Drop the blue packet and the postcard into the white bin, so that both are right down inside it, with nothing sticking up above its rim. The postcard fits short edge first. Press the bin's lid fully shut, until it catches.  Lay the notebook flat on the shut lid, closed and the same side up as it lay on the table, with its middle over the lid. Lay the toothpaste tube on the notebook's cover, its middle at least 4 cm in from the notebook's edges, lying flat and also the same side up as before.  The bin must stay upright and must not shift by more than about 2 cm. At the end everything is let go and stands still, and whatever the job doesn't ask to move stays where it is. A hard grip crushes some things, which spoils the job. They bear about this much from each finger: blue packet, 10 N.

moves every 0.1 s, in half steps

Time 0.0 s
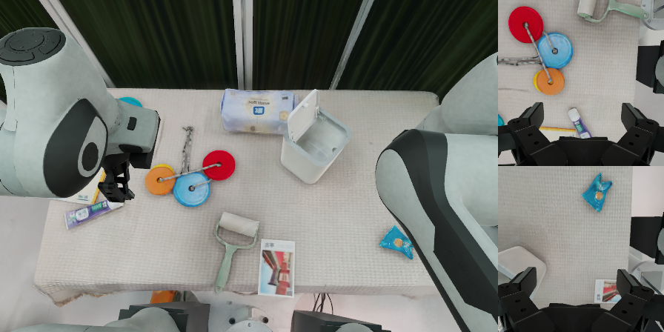C567 R569645299501600499494499400085e562559182 L443647306501600496493496400085e437560191

R474522484494482494500 L470518518500500508500
R445542469486466490500 L441536537502498514500
R411572447476442482489 L411554555502498522500
R389594430468426475489 L395568566502496526500
R381606418464416471485 L389576570500498528500
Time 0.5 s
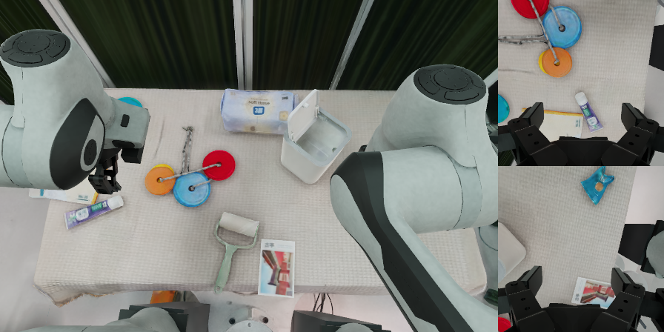C567 R558652295507599492515491401074e563559184 L434651311492600498494498400085e438557196

R381608416461412469494 L389578572500498528500
R385608416461410469489 L391576574500496528500
R389606420459408469494 L391574576500496528500
R393610426460408471487 L391572578500496528500
R393614432460410471493 L391572580502496528500
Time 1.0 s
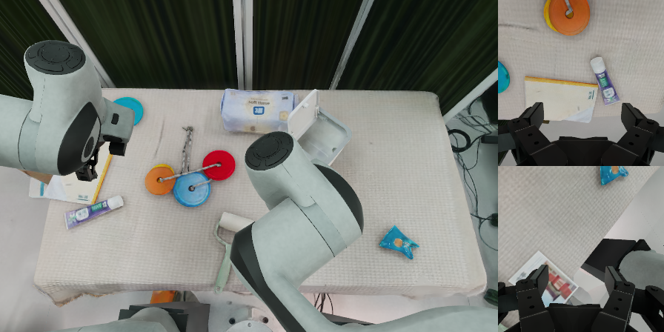C567 R532673278536591482563462432058e561554200 L411665324473596499496498400085e440552218

R403628446460410473484 L393572580502496528500
R411640453460412473491 L395574580502496528500
R433634465462424477493 L397574580502496526500
R450624473466438481500 L401572580502498524500
R468586487476462488500 L431554561502498516500
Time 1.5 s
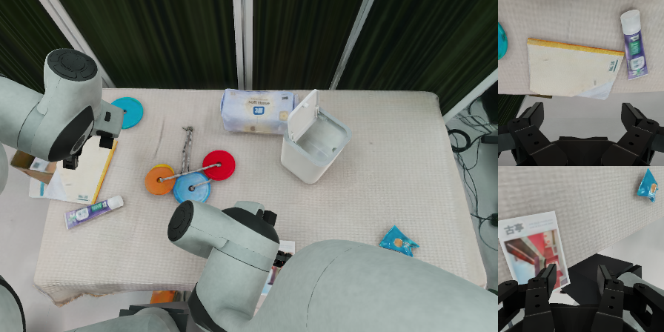C567 R519695268558581488578441478045e548554227 L392676336457590500498499400085e436553238

R480550498484480492500 L459538543502498510500
R488520506494492496500 L482520526
R494502510 L492506516
R500496510 L496500510
R504494506 L498500508
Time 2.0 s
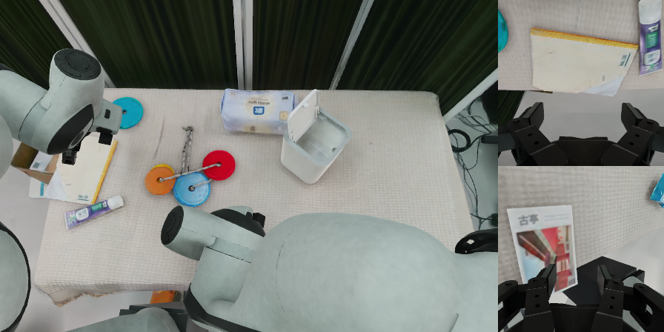C567 R517700268560579487578439485045e544556236 L389679339454589500499499400085e433554246

R506496504 L498502504
R506496502 L498504502
R504496500 L498504500
R504496500 L498506500
L500504498
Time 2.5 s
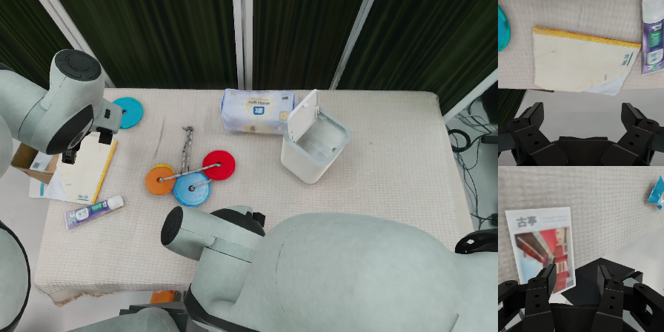C567 R517700268561579488577438486045e544556236 L389679340454589501499500400085e433554246

hold
hold
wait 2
R498524498
R498548496
R496574494
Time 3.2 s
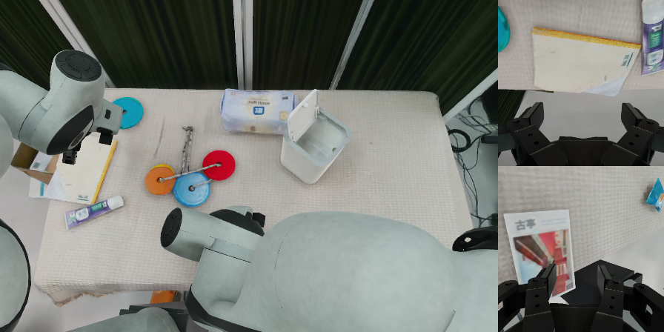C567 R518701269562578490577438485045e543557238 L389680340454589500499500400085e433554246

R492594490
R492596488494502504500
R492588492494504504500
R492564496494504504500
R490544498496502504500
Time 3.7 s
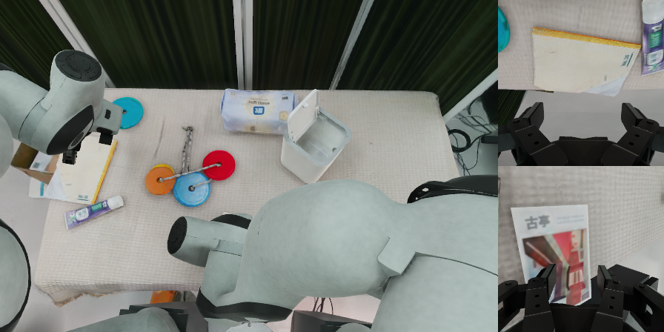C567 R518712267562578489577437486045e539562248 L389680340454589500499500400085e433554246

R516528496
R542520491
R570518487
R594516481
R610516474
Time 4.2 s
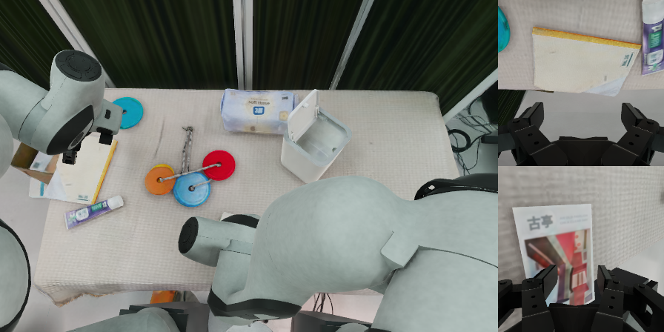C567 R523713268562578489576437485045e540562248 L389680340454589500499500400085e433554246

R612512472
R610510472
R606506472496498506500
R602504474496498506500
R598504474498498506500
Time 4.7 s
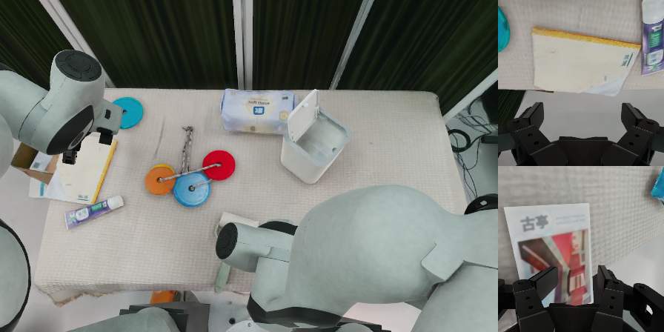C567 R542715264563577488575436484045e546558244 L389680340454589500499500400085e433554246

R568504479498498508500
R542504483498498508500
R518478486496498508500
R508452490496498508500
R482446478494490498500
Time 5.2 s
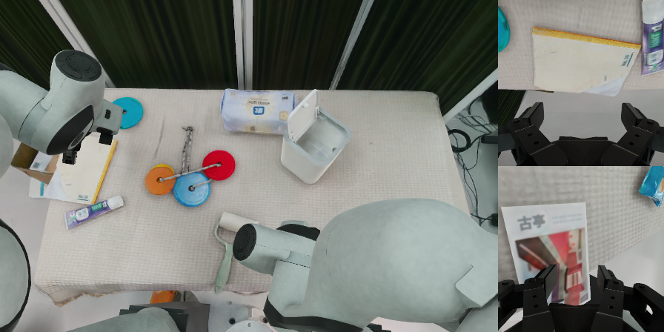C567 R550713263562577487576436484045e549556239 L389680340454589500499500400085e433554246

R459446467494482484500
R427470449490470470500
R403494438485466462500
R391516436483468460500
R389534432481474458500
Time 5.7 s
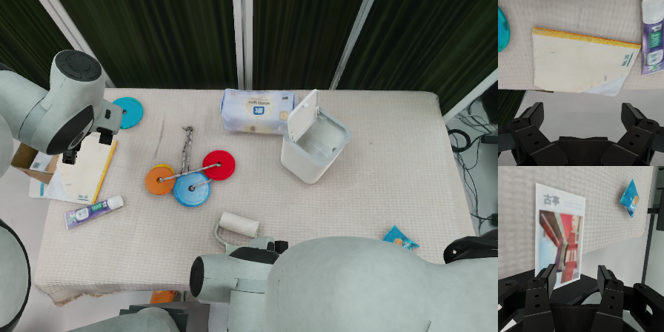C567 R538705257577564501564423500045e542557237 L389680340454589500499500400085e433554246

R421538445481486468500
R453538463486496480500
R482530480490502488500
R498520494494504494500
R502512498496502496500
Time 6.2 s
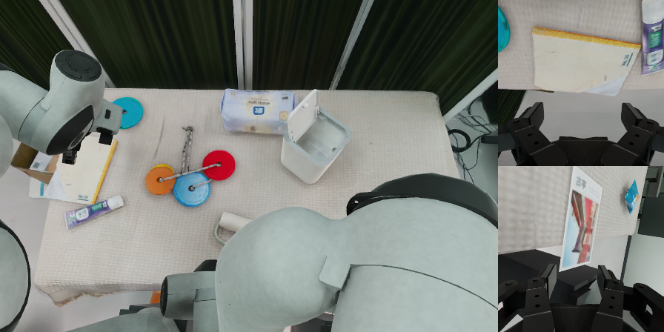C567 R530708251583555501555417508045e531565248 L389679340454589500499500400085e433554246

R502510500
R502510498
R502508498
R500506496
R498504498
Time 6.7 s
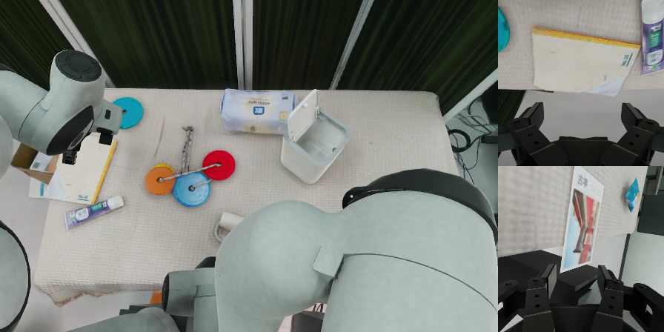C567 R530709251584554499554416508045e530566250 L389679340454589500499500400085e433554246

hold
hold
hold
hold
hold
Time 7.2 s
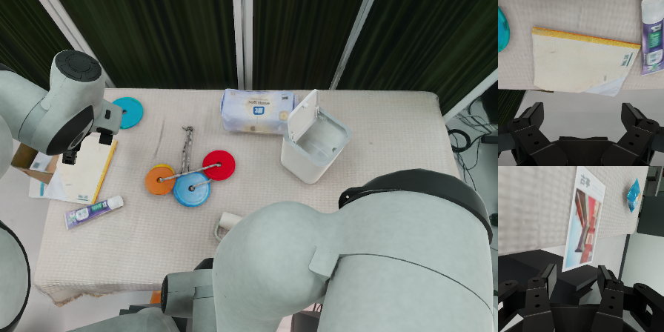C567 R530710251584554500554416509045e530567250 L389679340454589500499500400085e433554246

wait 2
R504512500
R508528500
R510544498
R510556494
R506550492
R502536490
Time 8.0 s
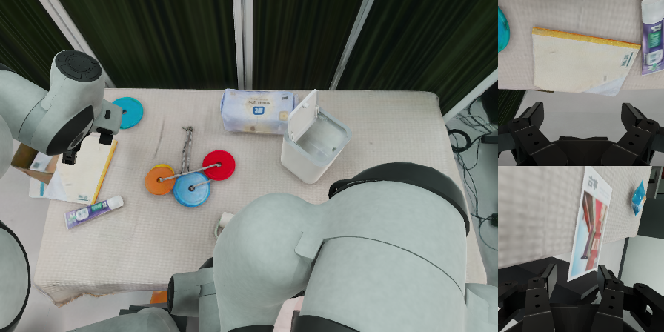C567 R532715252584553501553416509045e527570253 L389679340454589500499500400085e433554246

R516524492
R530516494
R546512495
R560508493
R550506491
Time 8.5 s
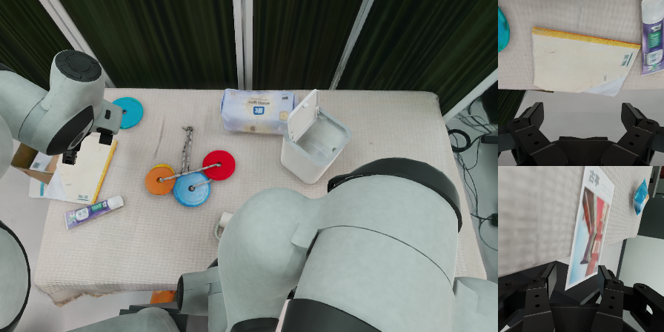C567 R536717252585552500552415509045e527571255 L389679340454589500499500400085e433554246

R534502491502504506500
R524492496502504506485
R520482498502502506485
R522476498502502506473
R524472498502502506483
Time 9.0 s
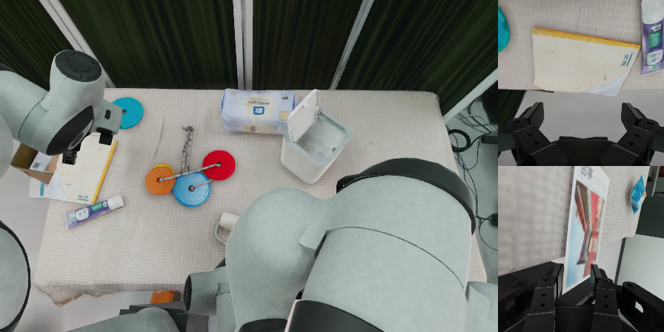C567 R541716252585552500552415508026e529570254 L389679340454589500499500400085e433554246

R526468496500502506470
R526466496498502506478
R522448506498502506488
R516432516498502506500
R509408532496496508500
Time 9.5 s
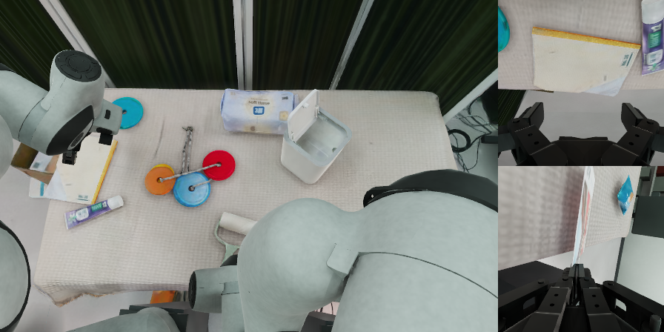C567 R544710254586552500552415508002e533565249 L389679340454589500499500400085e433554246

R505386548494490508500
R501356564490472508500
R499336566486462508499
R501322566482450508499
R503316566480442508499
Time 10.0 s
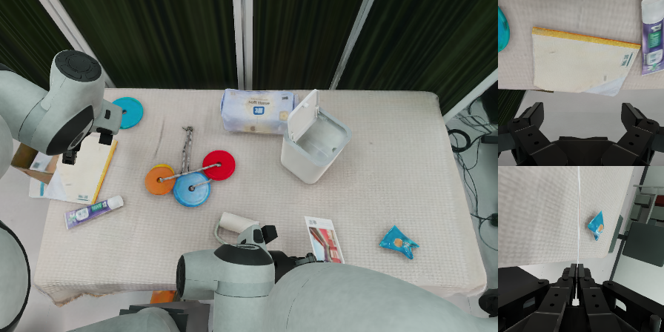C567 R540686268583555511551418526002e548554224 L389679340454589500499500400085e433554246

R503322574478436508499
R503330580478434508499
R504344596476432508499
R506354610476432506499
R502370622476432506499
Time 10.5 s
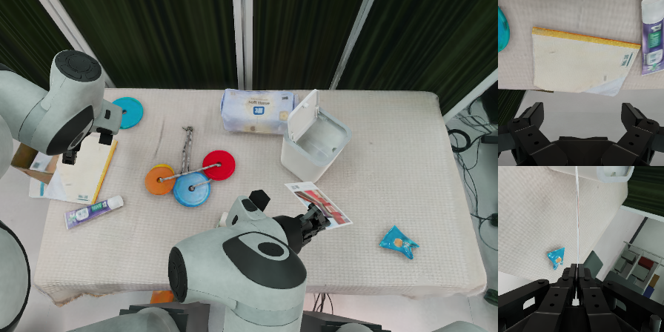C567 R537655286571562534537426556002e568555195 L389679340454589500499500400085e433554246

R494382630474432508499
R488402616478440506499
R488418602480448506499
R491450564486466502499
R495476536492478500499
